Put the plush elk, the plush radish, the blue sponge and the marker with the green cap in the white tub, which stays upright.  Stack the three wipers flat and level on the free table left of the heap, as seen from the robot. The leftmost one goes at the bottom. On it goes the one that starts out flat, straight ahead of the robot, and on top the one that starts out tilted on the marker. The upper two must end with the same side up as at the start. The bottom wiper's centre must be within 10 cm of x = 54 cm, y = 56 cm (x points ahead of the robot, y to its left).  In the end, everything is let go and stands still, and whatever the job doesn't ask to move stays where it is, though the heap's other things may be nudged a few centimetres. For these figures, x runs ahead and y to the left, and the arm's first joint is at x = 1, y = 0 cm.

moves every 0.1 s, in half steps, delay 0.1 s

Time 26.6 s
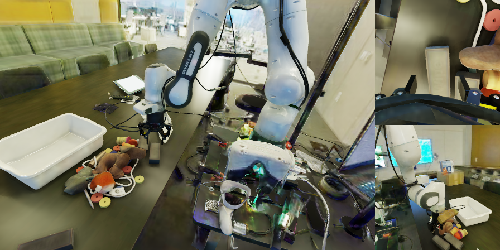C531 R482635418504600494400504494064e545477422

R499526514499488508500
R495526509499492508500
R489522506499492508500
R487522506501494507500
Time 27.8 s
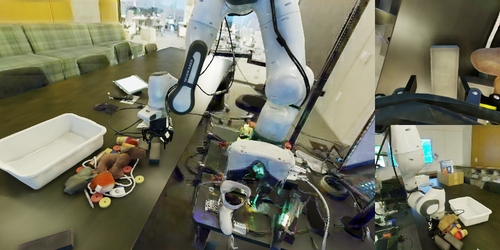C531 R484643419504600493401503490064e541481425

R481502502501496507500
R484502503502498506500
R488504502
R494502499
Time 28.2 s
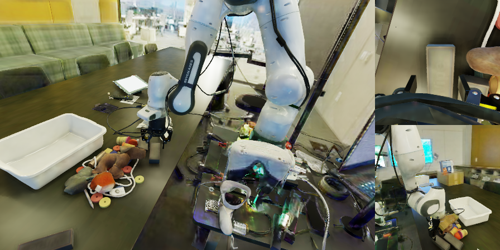C531 R483643420501600493401501488064e541482425

R496502498
R499500498
hold
hold
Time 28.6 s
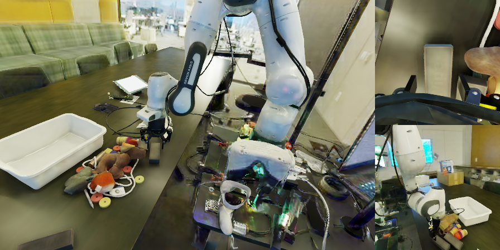C531 R482643420501600494401500488064e540482425

hold
hold
R497520500
R492538499
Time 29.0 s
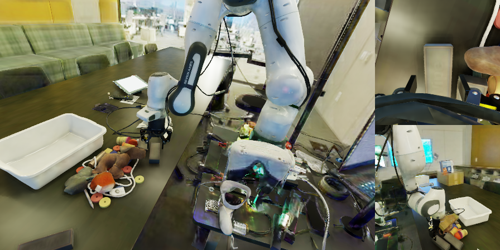C531 R482643420501600494401500489064e540483425

R489546496
R491552495
R493550495
R495544497
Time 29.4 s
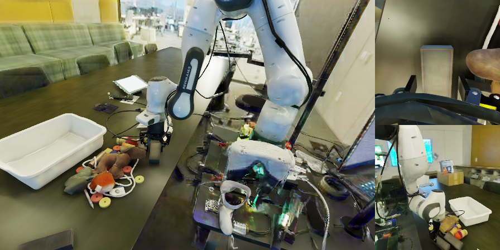C531 R481649420501600494401500488064e537486425

R494536499
R494530499
R494520499
R496516498
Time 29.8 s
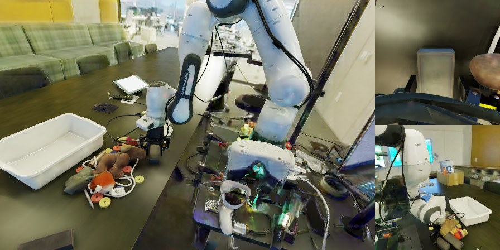C531 R481654419501600494401500488064e533490426

R497512500
R503506497
R507500496
R507498496
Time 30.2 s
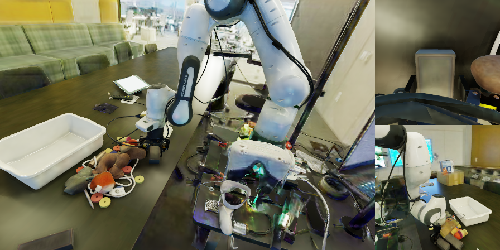C531 R481655419501600494401500488064e532492426

R507498496
R507498496501500502460
R507498496501500502460
R507498496500500500460
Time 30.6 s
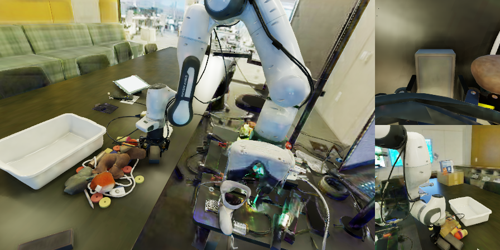C531 R481655419500600495401500488056e532492425

R506496498500500500460
R506496498500502500460
R506496498500502500460
R504496499500500500460
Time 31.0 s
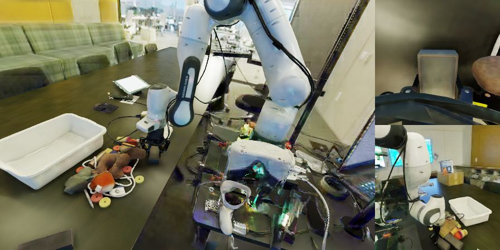C531 R481655419500600495401499489049e532492425

R503496500
R501496502
R500496503
R498496504
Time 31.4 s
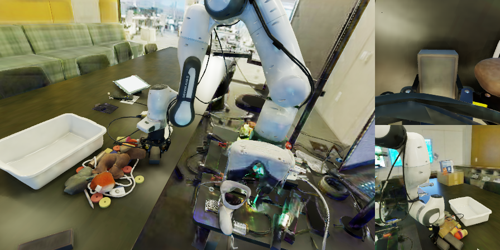C531 R482655418500600494401500489049e532491425

R497496503
R497496503
hold
hold
hold
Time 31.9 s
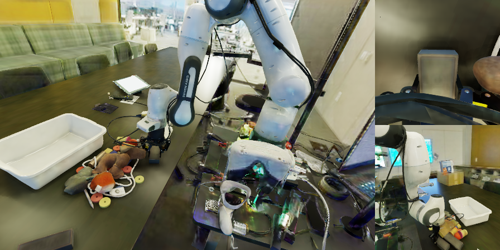C531 R482655419500600495401499489049e532491425

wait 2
R512466498
R522430498
R516384497499502498490
R510348500
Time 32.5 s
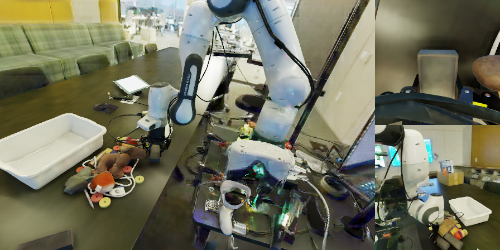C531 R482651418499600495401498489049e535488424

R497356487499508496490
R490376472502514496490
R480422444501520494490
R471456420498524494490
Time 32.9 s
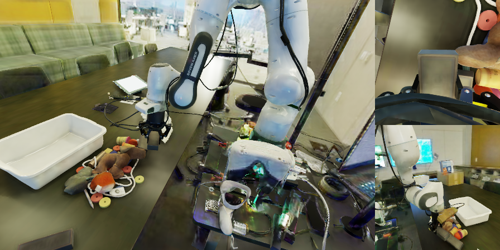C531 R480632417498600495400497493049e546476421

R462478410498530494490
R454492406496532495490
R446498409496534495490
R442502413498534494490
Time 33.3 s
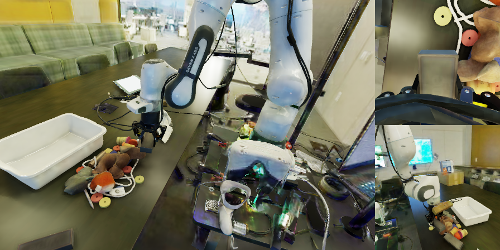C531 R475628404497600496400497504049e546473414

R438506419498534494490
R437510417498534494490
R436514415495534494490
R436516415495534494490
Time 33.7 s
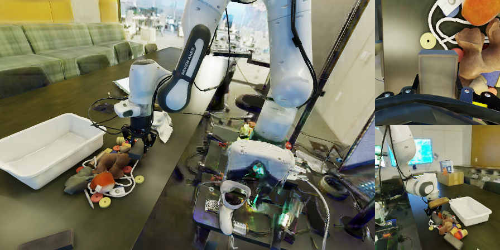C531 R468626392496600497402497519049e543474408

R435518414495534494490
R436518415496536493490
R435520414496536493490
R435520414496536493490
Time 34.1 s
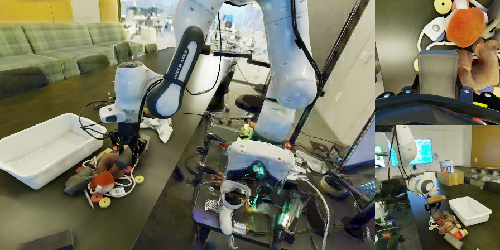C531 R460626379495600496406497533049e538477403

R435520414496534493490
R436520413496534493490
R436520413496534493490
R435520411498534494490
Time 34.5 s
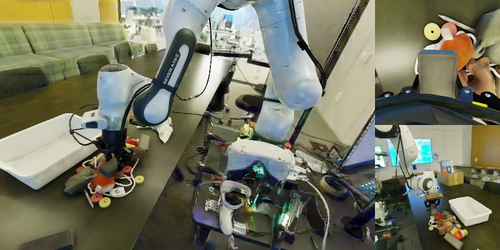C531 R452626367494600496411497546049e533480396

R435522411498534494490
R436522410496536493490
R438524411496536493490
R438524411498536491490
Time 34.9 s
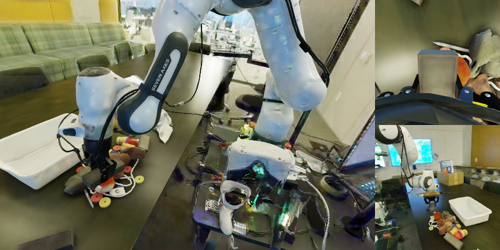C531 R444626354493600497419497559049e529485390

R438526411498534491490
R436526410498534491490
R436526410496534493490
R436528410496534493490
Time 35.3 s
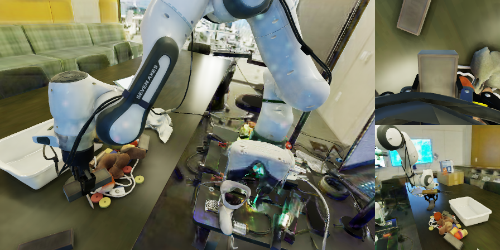C531 R436626342493600497429497570049e526490383

R436528410496534493490
R438530409498534491490
R438530409498536491490
R438530409498536491490
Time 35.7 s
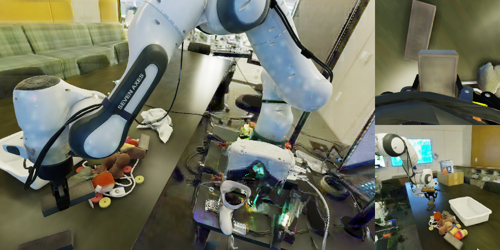C531 R429626329492600498440497580049e522498375

R442550413496534493490
R447566419496530493490
R454578432496526493490
R465572451498520491490
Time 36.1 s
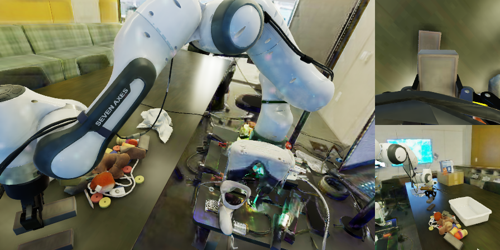C531 R421628317492600499451497587049e520508368

R477574469496516493490
R486570483496512493490
R494566492496510493490
R496558495496508493490
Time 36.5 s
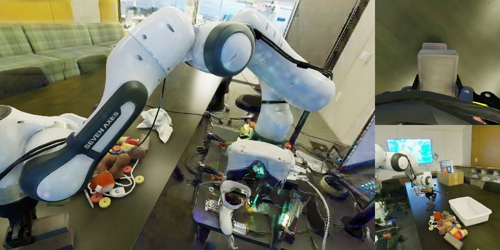C531 R418636313492600499456497590049e517517364

R498552494496506493490
R499548493496506493490
R502546493496506493490
R503546495498506494490
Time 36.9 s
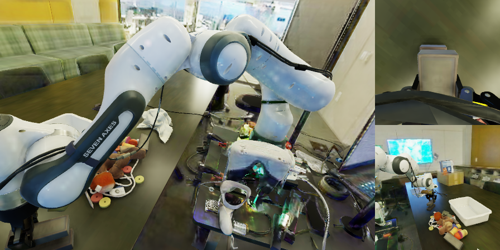C531 R418640313492600499456498590049e517522364

R503544495498506494490
R503542495498506494490
R502536493498506494490
R501532494496506495490
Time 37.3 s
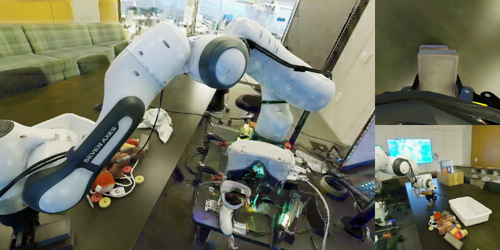C531 R418643313493600500456497590049e516524363

R502528496495506494490
R502526496495506494490
R502524496495506494490
R502526496495506494490
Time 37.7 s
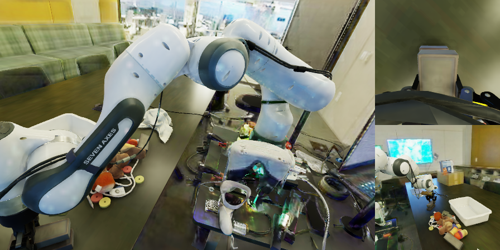C531 R418644313493600499457498590049e516525363

R502524499498504494490
R502518499
R500508500
hold
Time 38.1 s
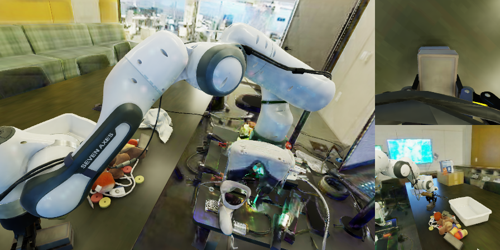C531 R418647312495600498459500591049e516528363

R502494499
R503494500
R503496500
R504498502
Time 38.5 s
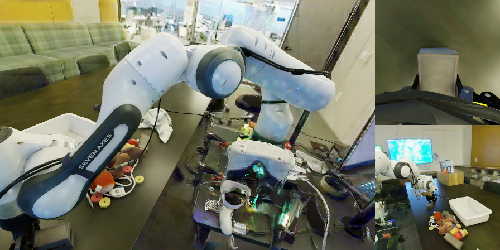C531 R418647312495600498459500591049e516529363

R504498502
R503498503
R503498503
R503498503
R503498503
R503498503
R504498502
R504498502
R504498502
R504498502
R504498502
R503496500
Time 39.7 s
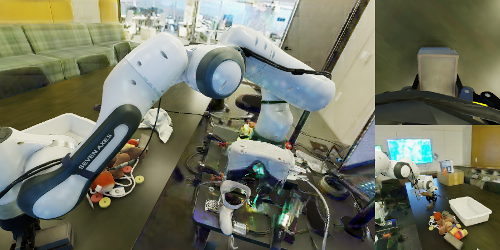C531 R418647312495600498458500591049e516529363

hold
hold
hold
hold
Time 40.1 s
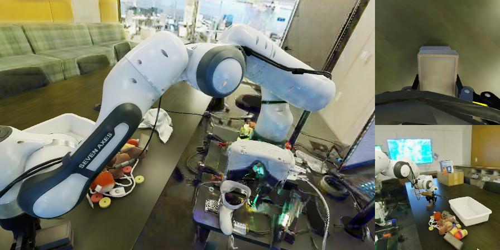C531 R418646312496600498458500591049e516528363

hold
hold
R497502500498500501527
R497502500498500501527
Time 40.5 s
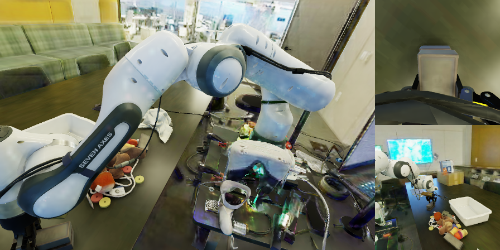C531 R418646312496600498458500591049e516528363

R497502500498500501527
R497502500498500501520
R497502500498500501511
hold
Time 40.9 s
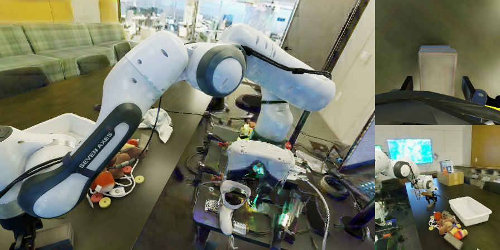C531 R418647312496600498458500591075e516528363

hold
hold
hold
hold
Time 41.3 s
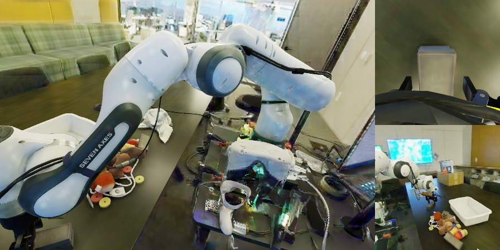C531 R418647313495600498458500591076e516528363

hold
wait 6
R505452503
R509404508
R522396533501492502500
